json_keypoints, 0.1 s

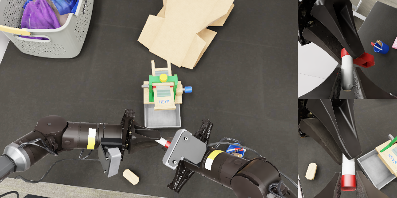R 210 -45 251, 33 61 -71, 92 -39 9, 16. L 221 -8 252, 13 -96 -25, -46 17 -87, 13. Camera 85 -12 854, 36 4 -93, 12 -99 0
{"right": {"points": [169.4, -118.9, 336.3, 193.0, -38.0, 248.9, 226.1, -52.2, 252.2]}, "left": {"points": [204.8, 107.1, 282.4, 213.2, -5.1, 237.5, 228.5, -10.7, 266.7]}}

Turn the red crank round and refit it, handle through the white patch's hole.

{"right": {"points": [169.6, -117.7, 335.6, 197.5, -39.2, 248.3, 221.1, -49.3, 250.6]}, "left": {"points": [205.0, 107.1, 282.2, 208.7, -3.4, 228.3, 233.3, -12.4, 275.2]}}
